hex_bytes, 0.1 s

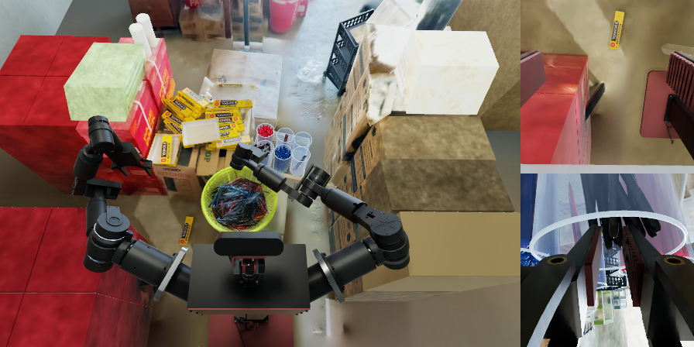R 56 1288 847, 36 64 67, -84 -8 53, 17. L -483 1086 574, -1 100 4, 100 1 3, 86. Camera 1442, 2 88 47, 100 -2 0

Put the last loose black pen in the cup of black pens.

716817738800800800C8E800800800800800800000
